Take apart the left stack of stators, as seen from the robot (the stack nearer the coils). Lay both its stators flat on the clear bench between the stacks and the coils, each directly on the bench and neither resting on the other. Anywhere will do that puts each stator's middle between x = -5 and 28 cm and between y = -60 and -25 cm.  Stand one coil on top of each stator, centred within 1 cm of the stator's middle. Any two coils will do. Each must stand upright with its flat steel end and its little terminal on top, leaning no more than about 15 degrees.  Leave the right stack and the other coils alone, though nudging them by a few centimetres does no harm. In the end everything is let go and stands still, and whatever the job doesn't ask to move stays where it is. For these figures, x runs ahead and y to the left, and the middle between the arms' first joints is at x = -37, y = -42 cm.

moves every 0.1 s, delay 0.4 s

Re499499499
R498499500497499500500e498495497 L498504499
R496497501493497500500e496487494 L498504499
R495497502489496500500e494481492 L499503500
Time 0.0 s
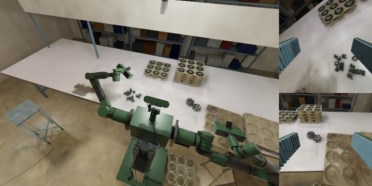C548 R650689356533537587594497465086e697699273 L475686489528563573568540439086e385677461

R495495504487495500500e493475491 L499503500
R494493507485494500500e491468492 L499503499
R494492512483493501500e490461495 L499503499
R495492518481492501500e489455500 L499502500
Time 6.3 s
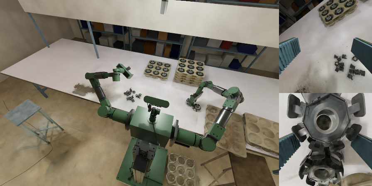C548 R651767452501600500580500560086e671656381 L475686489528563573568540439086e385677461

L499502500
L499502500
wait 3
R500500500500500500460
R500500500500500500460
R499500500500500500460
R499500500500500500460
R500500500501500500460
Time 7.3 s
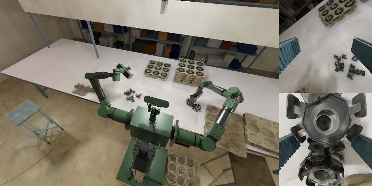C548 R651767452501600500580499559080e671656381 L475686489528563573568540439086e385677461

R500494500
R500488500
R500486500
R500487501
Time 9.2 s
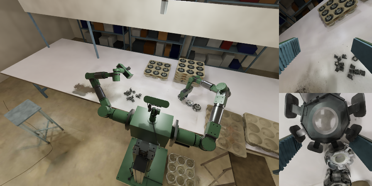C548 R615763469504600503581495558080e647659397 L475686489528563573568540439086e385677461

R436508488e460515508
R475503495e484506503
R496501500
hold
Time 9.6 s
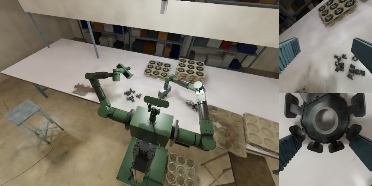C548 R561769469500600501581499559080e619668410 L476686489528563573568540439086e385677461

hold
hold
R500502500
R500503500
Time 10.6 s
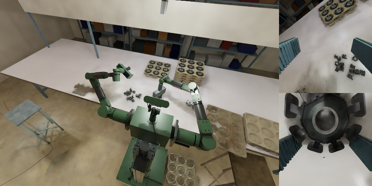C548 R556771468501600501580499559080e612672412 L476686489528563573568540439086e385677461

R500504500
R500503500
R500503500
R499502500
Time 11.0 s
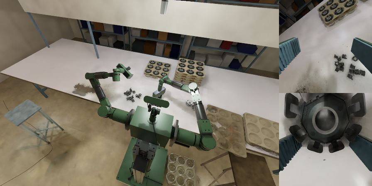C548 R555773467501600501580499560080e613674413 L476686489528563573568540439086e385677461

hold
Re503505501
Re503505501
hold
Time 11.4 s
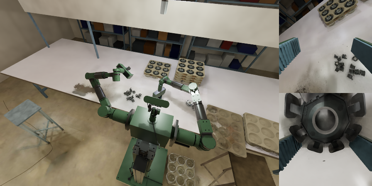C548 R556773467501600501580499559080e613675413 L476686489528563573568540439086e385677461

hold
R500500500499500500514
R501500500499500500507
R501494499500500500506
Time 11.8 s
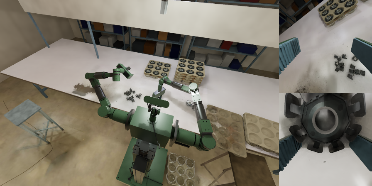C548 R555773468501600501580499560080e613676413 L476686489528563573568540439086e385677461

R501488498
R501486498
R502485499
R501485499e506497499
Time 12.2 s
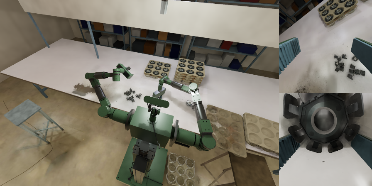C548 R556773467501600500580499560086e614676413 L476686489528563573568540439086e385677461

R501490499e506500500
R500496499
hold
hold
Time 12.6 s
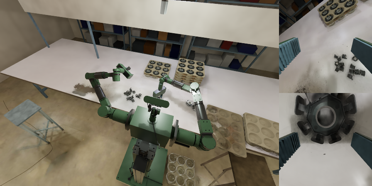C548 R556766467501600501580499559086e615673413 L476686489528563573568540439086e385677461

hold
R512500503e508498499
R545498509501499499500e528491494
R586495512502499498500e553483486
R619493508502500497500e573478475
R637494495e583476463
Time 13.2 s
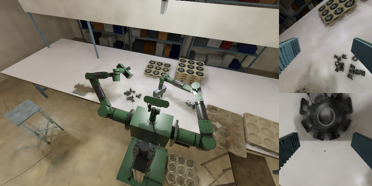C548 R557766466500600500580500560086e621672411 L476686489528563573568540439086e385677461

R639496479e584477452
R629499465499503501500e578482445
R608501458498503502500e565488445
R579503460499502503500e549492453
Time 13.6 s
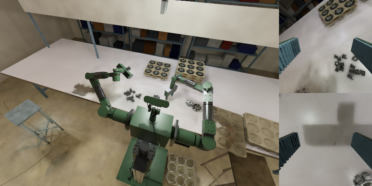C548 R602764469504600502579496562086e644665402 L476686489528563573568540439086e385677461

R545503473e529496468
R516501489e511499487
R502500498
hold
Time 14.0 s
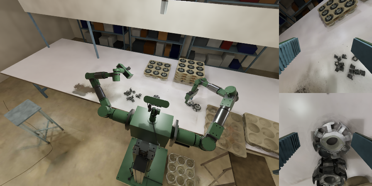C548 R648765453502600500580498560086e669659384 L476686489528563573568540439086e385677461

hold
hold
R500503499
R500506499
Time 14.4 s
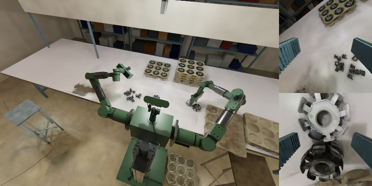C548 R652765450501600500581499559086e675658378 L475686489528563573568540439086e385677461

R500507499
R500506499
R500506498
R500506498
R500505499
R500503500
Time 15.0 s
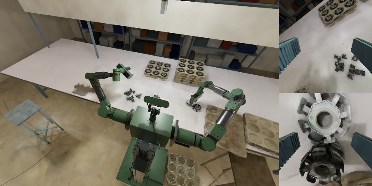C548 R652767450501600501580499560086e675659378 L475686489528563573568540439086e385677461

R500503500
R500503500
R500503501
R500503501
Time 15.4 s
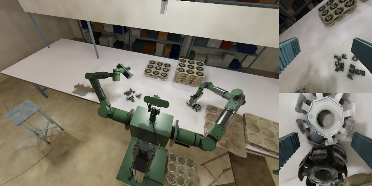C548 R651768450501600501580499560086e675660378 L475686489528563573568540439086e385677461

R499504500
R499503501
R500503501
R500503501
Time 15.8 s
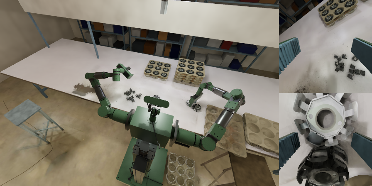C548 R651770450501600501580499560086e675660379 L475686489528563573568540439086e385677461

R499503501
R499504500
R500504500
R500503501
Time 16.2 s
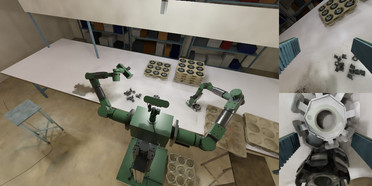C548 R651771450501600501580499559086e675661379 L475686489528563573568540439086e385677461

hold
hold
hold
hold
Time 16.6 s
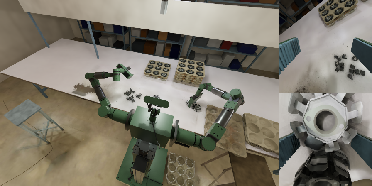C548 R651772450501600501580499559086e675662380 L475686489528563573568540439086e385677461

hold
R500501499500500501460
R500500500500500501460
R500500500500500500460
R500500500500500500460
R500501500500500500460
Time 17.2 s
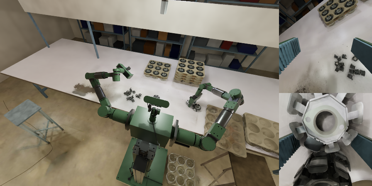C548 R651772450501600501580499559080e675662380 L475686489528563573568540439086e385677461

R500494500
R500488500
R500486500
R500487500
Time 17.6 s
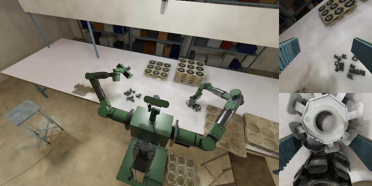C548 R651772450500600501580499559080e675661380 L475686489528563573568540439086e385677461

R500493500
hold
hold
hold
R486499506e492499509
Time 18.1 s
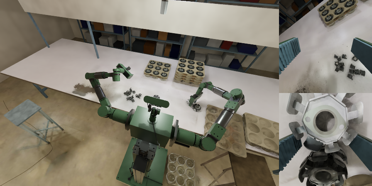C548 R651768450501600501580499560080e675660379 L475686489528563573568540439086e385677461

R450498519e471498527
R406498528500500499490e446498545
R374500525e427500553
R364505511e421503548
R380508498e428505536
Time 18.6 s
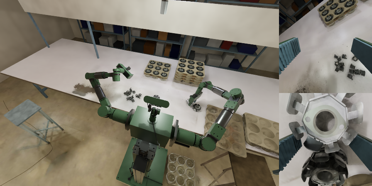C548 R643767454501600501581499558080e667659385 L475686489528563573568540439086e385677461

R421507493499498501490e452505520
R469503496e481502507
R495501500
R500500500
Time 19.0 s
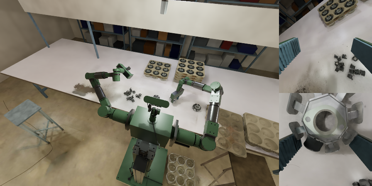C548 R590768459501600501581499559080e644660400 L475686489528563573568540439086e385677461

hold
hold
hold
hold
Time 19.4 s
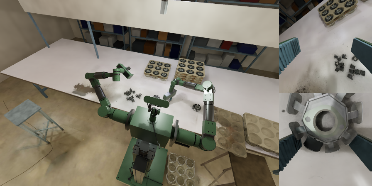C548 R583770458500600500580500559080e635661404 L475686489528563573568540439086e385677461

hold
R500501500
R500503500
R500503500
R500503500
R500504500
R500504500
R500503500
R500503500
R500504500
R500504500
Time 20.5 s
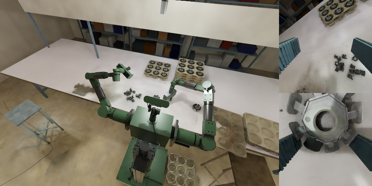C548 R583771458500600500581500559080e635661405 L475686489528563573568540439086e385677461

R500503500
R500502500
hold
hold
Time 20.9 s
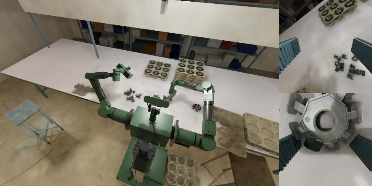C548 R583772458500600500581500559080e635662405 L475686489528563573568540439086e385677461

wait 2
R500500500500500500514
R500500500500500500507
R501494499500500500506
R501488498
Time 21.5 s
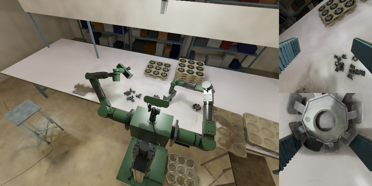C548 R583772458500600500581500559080e635662405 L475686489528563573568540439086e385677461

R501486498
R502485499
R502485499
R501490499
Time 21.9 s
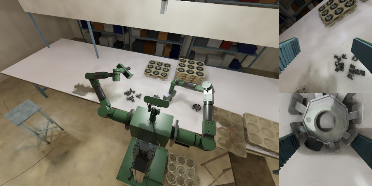C548 R583771458500600500581500559086e635661405 L475686489528563573568540439086e385677461

R500496499
hold
hold
hold
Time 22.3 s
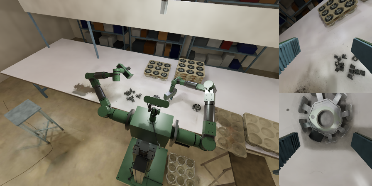C548 R584765458500600500581500559086e636658403 L476686489528563573568540439086e385677461

R515493500500500499500e508493494
R551475495501500498500e529479477
R588456485501501497500e552464455
R606445472e563460435
R599446459500501501500e562464426
R577456457500501503500e551475430
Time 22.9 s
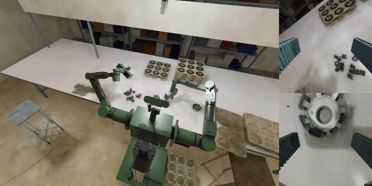C548 R592761456501600500580499560086e643654396 L476686489528563573568540439086e385677461

R546473469500501503500e532487452
R517489487e512495480
R503498498
hold
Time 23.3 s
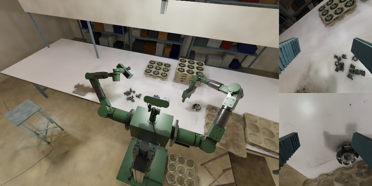C548 R632740441502600500581498559086e662641375 L476686489528563573568540439086e385677461

hold
hold
L501504499499499499500e501500501
L504513499495497498500e504502503
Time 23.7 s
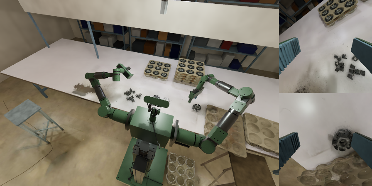C548 R636737438500600500581499559086e668639366 L476686489528563573568540439086e385677461

L508526499489494497500e508504506
L511538497485491495500e511506508
L512547494483488495500e512509509
L512552492481486495500e514510510
L511553489480485496500e515512510
L509551487481485497500e515513510
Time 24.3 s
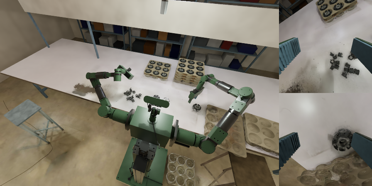C548 R636737438500600500581499559086e668639366 L478696489526571566575528441086e388679463

L507547486483485498500e514512509
L505540486486487499500e512510508
L504530488490490500500e510508506
L502518493494494500500e507505504
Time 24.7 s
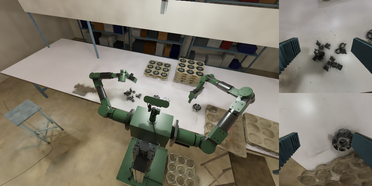C548 R636737438500600500581499559086e668639366 L482718485518585549589507454086e393683467

L501507497498498500500e503502501
hold
hold
hold
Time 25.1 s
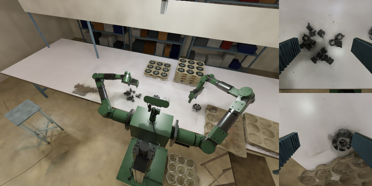C548 R636737438500600500581499559086e668639366 L484731480513592537595500468086e397686469

hold
L502502501499501501500e502500501
L506507503497504503500e507503503
L511513504495508505500e512506506
L515520505493512506500e517509508
L519526506492515507500e521512509
